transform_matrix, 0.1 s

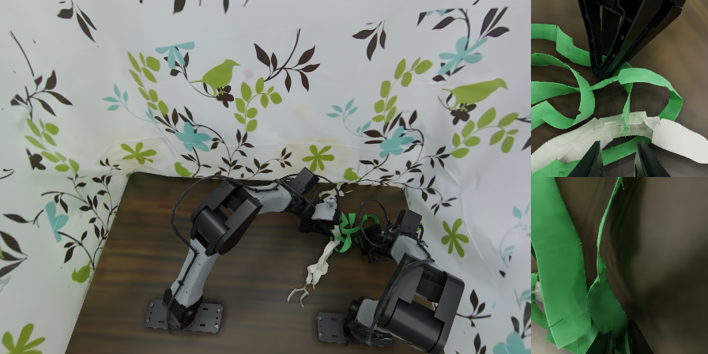R 252 -258 23, 44 33 -83, -76 -35 -54, 10. L 268 -170 46, -26 -77 -58, -95 30 2, 22. Camera -110 17 898, 55 2 -84, 7 -100 2
right matrix: 0.475 -0.761 0.441 0.252 -0.874 -0.353 0.333 -0.258 -0.098 -0.544 -0.833 0.023; gripper: 0.010
left matrix: -0.155 -0.954 -0.255 0.268 -0.562 0.297 -0.772 -0.170 0.812 0.024 -0.583 0.046; gripper: 0.022

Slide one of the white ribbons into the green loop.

right matrix: 0.475 -0.761 0.442 0.252 -0.874 -0.353 0.333 -0.258 -0.098 -0.544 -0.833 0.023; gripper: 0.000
left matrix: -0.162 -0.950 -0.265 0.262 -0.547 0.310 -0.778 -0.173 0.821 0.019 -0.570 0.055
